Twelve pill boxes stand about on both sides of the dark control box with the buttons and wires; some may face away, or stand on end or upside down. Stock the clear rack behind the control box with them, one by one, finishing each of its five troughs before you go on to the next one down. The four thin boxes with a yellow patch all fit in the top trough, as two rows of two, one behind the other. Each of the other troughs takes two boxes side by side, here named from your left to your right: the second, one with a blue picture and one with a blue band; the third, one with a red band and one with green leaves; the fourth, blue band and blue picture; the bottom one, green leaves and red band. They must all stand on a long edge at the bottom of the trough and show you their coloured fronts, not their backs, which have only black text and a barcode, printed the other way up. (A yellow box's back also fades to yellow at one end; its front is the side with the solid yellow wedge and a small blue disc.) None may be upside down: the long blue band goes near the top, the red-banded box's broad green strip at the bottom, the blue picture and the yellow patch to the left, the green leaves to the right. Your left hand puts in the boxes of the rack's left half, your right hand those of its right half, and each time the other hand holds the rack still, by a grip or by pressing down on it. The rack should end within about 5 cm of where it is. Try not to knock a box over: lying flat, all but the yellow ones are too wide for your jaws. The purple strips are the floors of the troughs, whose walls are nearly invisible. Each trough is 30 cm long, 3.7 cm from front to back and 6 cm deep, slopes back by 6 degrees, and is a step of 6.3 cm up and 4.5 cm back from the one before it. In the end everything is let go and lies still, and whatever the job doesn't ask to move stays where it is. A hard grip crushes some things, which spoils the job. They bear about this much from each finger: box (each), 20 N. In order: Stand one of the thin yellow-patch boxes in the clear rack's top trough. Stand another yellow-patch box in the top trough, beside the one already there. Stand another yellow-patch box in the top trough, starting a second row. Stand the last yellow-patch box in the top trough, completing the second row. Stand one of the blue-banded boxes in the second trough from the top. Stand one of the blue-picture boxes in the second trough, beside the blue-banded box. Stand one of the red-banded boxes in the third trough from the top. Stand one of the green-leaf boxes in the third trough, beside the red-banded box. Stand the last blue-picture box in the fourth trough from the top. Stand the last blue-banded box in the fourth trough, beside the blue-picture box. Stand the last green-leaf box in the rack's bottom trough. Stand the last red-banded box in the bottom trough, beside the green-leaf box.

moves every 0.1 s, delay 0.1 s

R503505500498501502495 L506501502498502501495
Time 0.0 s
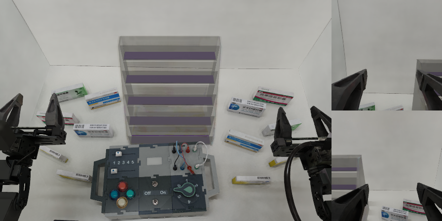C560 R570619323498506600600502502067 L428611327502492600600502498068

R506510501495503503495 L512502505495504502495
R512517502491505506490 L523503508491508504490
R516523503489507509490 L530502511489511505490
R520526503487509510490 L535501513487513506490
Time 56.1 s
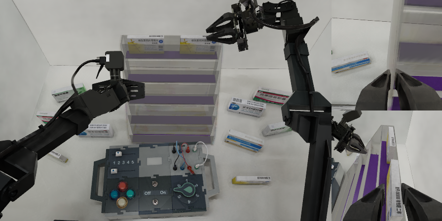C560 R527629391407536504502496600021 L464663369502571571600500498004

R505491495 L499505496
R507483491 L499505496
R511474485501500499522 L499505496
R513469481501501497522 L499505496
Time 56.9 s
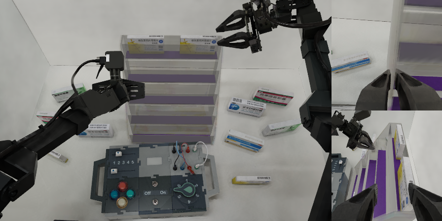C560 R534624382411545504503497600042 L464663369502571570600499498006

R517516466500500489500 L498499497499499500510
R517518466500500489500 L497498498
R516520467500499489500 L496490491
R517522467500500490500 L497482484
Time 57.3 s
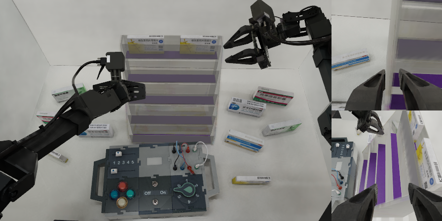C560 R539630371417556504503496600042 L465663368502572569600499498017

R516523468500500491500 L498475479500502501526
R516523469500500491500 L498474478499503501526
R516525469499500490500 L503479483497509500515
R516526468499500490500 L508483488495514499500
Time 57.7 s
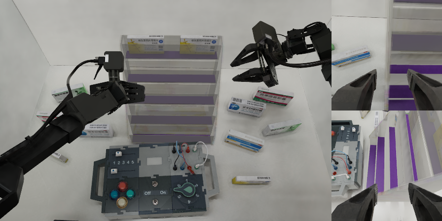C560 R544638361424565504502496600042 L465656362504573568600501493042

R516527468499499491500 L513484493495517497500
R516526468500499491500 L515480497495517495500
R516528469499500491500 L518477499495517494500
R516528469499500491500 L520476500495518494500
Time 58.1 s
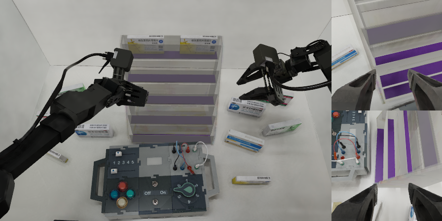C560 R550646350432573504502496600042 L472653358520578559595500468042

R516529468499500491500 L520477500495518493500
R516528468499500491500 L520479500495518493500
R516529467499500491500 L519483500495519493500
R516529468499499491500 L519483500496519493500
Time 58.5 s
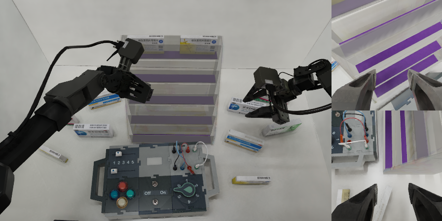C560 R555654341440580504502496600042 L480647356538580546583493444042

R515530467499499491500 L518483500496519492500
R515530467499500491500 L517483500496519492500
R515530467498500491500 L516483500496520492500
R516531467498499491500 L516483500496520492500
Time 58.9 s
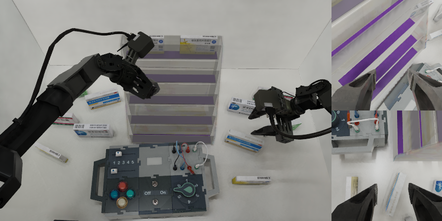C560 R560663331449586505502495600042 L488643355554579529564484425042

R516531467498499492500 L516483499496520492500
R515531466498499492500 L516483498496520492500
R515531465498500491500 L515483498497520491500
R515532465498499491500 L514483499497520491500
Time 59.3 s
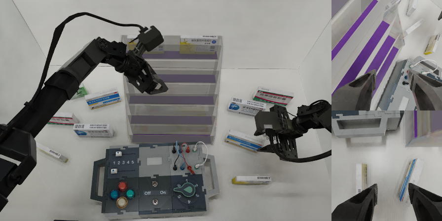C560 R565671321458590505503495600042 L495639353565575509540476412042

R514533465498499491500 L514484498498520491500
R513532466498499491500 L513484498498520491500
R509523475498499494500 L507486500499513493500
R508522478498499494500 L505488500499511494500
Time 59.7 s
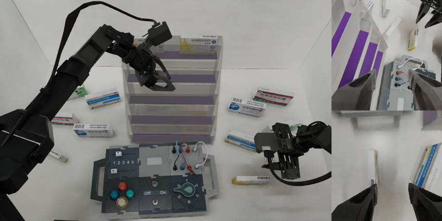C560 R570680312468594507503494600042 L501636351571570489515470406042

R507522478497499494500 L504488500499511494500
R506522477497499494500 L504489499499512494500
R504519480497499496500 L503489499500509494500
R502517483497499497500 L502490500500507495500
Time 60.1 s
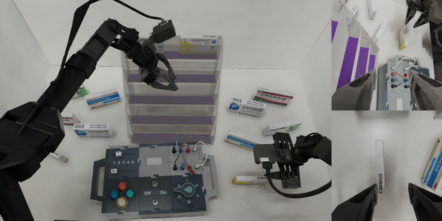C560 R572685308474596507502493600042 L503635351572566478501467405042

R501516485497499497500 L501490500500506495500
R501516485497499497500 L500491499500506496500
R500516485497499497500 L500491500500505496500
R499516485496499497500 L500491500500505496500
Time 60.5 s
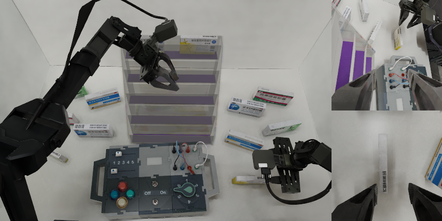C560 R573688306478597509503492600042 L504635351572564472494467406042

R498516485496498497500 L501490500501505496500
R498515485496497498500 L500491499501505496500
R497512486496498499500 L500490499501503496500
R497510488496498500500 L499491500500501497500
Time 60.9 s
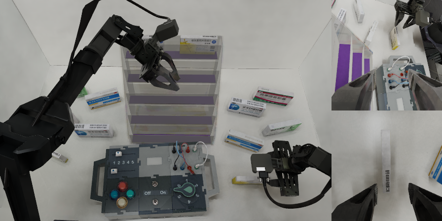C560 R574690305482598509503491600042 L505635350572562468487466407042

R497508489496498500500 L499491501
R496508489496498500500 L498491501
R496508489496498500500 L498491500
R496508489496498500500 L498492500
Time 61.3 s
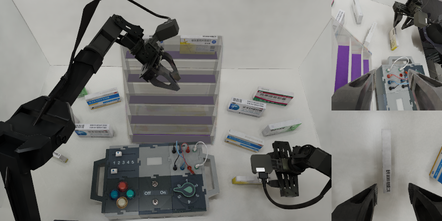C560 R574691304482598509503491600042 L505634350572561467486466407042

R497506492497498500500 L498494501
R499504494 L498494501
R499502497 L498496501
L498496501
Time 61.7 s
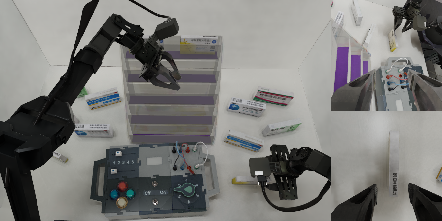C560 R573693302482598506501494600042 L505634350573560466485466407042

L499497500
L499497500
L500498499
hold
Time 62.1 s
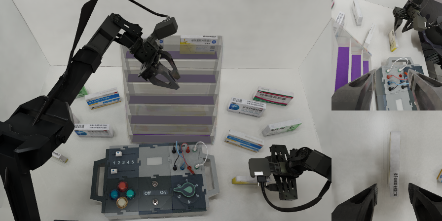C560 R573693302482598506501494600042 L505633350573560467486466407042

hold
hold
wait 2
R499505502501500500495
R499511503501501500495
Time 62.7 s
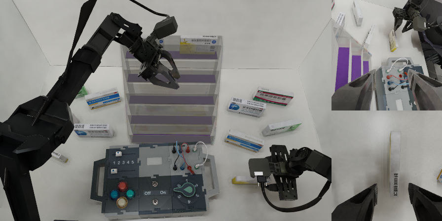C560 R573693302482598506501494600042 L505633350573560467486466407042

R498517505502501500490
R497521505502500500492
R496520503502500500491
R496518502501500500495
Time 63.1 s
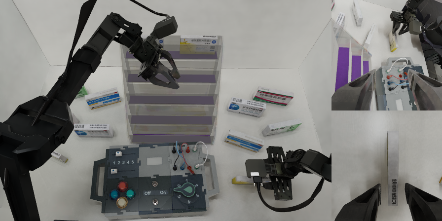C560 R573699303482598508503493600031 L505633350573560467486466407042

R497514501
R498510501
R499506501
R499503500
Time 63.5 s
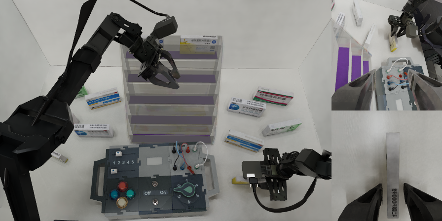C560 R572704304482598508503492600028 L505633350573560467486466407042

R499501500500499500495
R500500500500499500495
R500500500500499500490
R500500500500499500490
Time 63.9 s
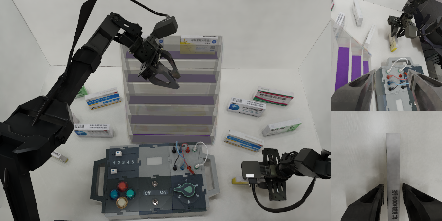C560 R572704304482598508503493600023 L505633350573560467486466407042

R500500500501499500490
R500500500501500500492
R500500500500500500494
hold
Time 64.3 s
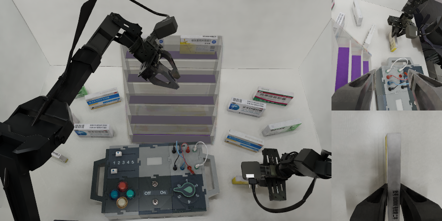C560 R571704304482598508502492600012 L505633350573560467486466407042

hold
hold
R500489501500500500505
R500479501
R496468505498501503500
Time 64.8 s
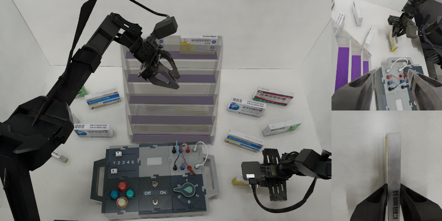C560 R571703303482598508502493600012 L505633350573560467486466407042

R492463512497503505500
R492468514497502505500
R488470520497502506500
R484470525497503507500
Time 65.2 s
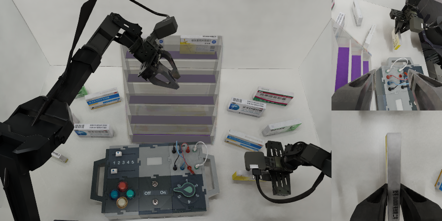C560 R569693305477597504505497600012 L505633350573560467486466407042

R483471527497504507500
R481471528498504507500
R479470529497504507500
R482475526498503506500
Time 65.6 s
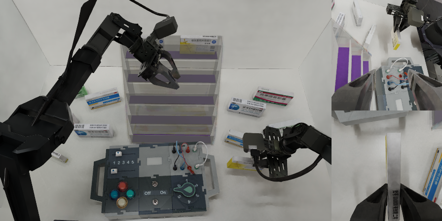C560 R564683312469595499510504599012 L505633350573560467486466407042

R480475525497502507500
R479473527497503507500
R481476523498503506500
R479476523498502506500
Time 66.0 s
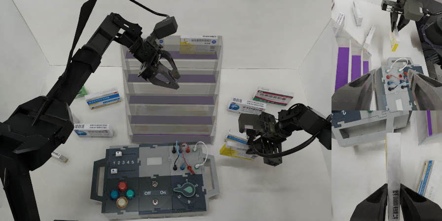C560 R558676320462593496513510599012 L505633350573560467486466407042

R476474524497502507500
R471472525497502508500
R469472524497502508500
R468472523498502508500
